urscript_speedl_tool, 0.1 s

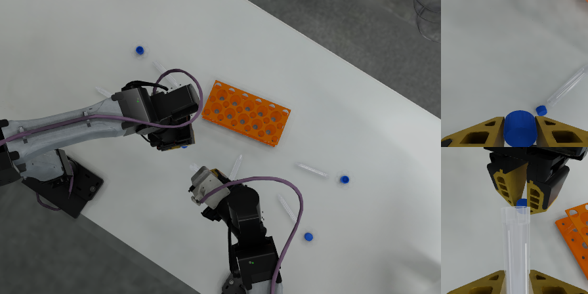R -29 801 1, -51 61 61, 69 -13 71, 13. L -93 861 89, 27 93 -24, 95 -23 21, 20. Camera 971, 0 100 9, 100 0 0

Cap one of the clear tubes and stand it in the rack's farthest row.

speedl(in_tool([0.000, 0.000, 0.000, 0.00, 0.00, 0.00]), a=5) # right
rq_move(255) # right
speedl(in_tool([-0.075, 0.019, -0.092, -0.37, -0.38, 0.02]), a=5) # left
rq_move(234) # left
